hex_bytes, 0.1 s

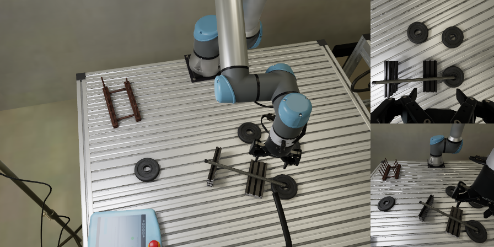R 270 973 480, 0 100 0, 96 0 -28, 87. Camera 1126, 0 84 55, 100 0 0

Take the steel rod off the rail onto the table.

7FF8207D9800800800006
